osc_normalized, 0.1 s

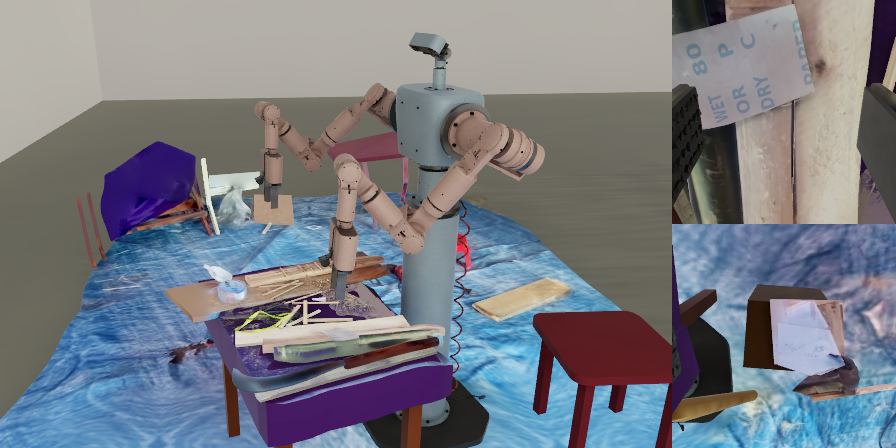R 435 -421 186, 5 0 -100, 1 -100 0, 82. L 431 282 151, 9 -2 -100, -17 -99 1, 57. Camera 942 1679 882, -32 -88 -34, -94 34 0

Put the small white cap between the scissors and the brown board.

[0.000, 0.000, 0.000, 0.000, 0.000, 0.000, -0.99, -0.011, -0.151, -0.039, 0.006, -0.005, -0.051, -0.04]
